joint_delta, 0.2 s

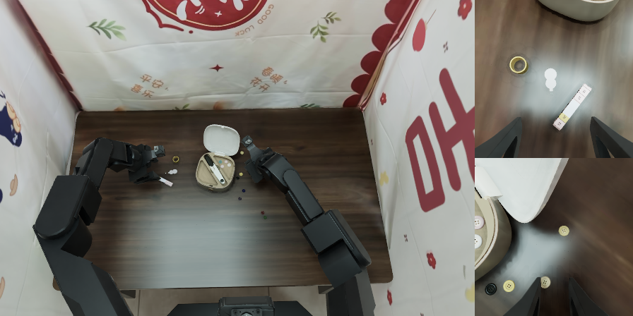R joints -40 11 40 -63 -32 11 57, 578 -43 27, 44 35 -83, 64 -76 1, 24. L joints 69 -34 -84 40 37 -67 -11, 547 260 58, 9 -50 -86, -98 -18 0, 59. Camera 56 24 1254, 40 -2 -91, -2 -100 1

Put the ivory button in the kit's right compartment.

R506498503504501500497501 L500500500500500500500501
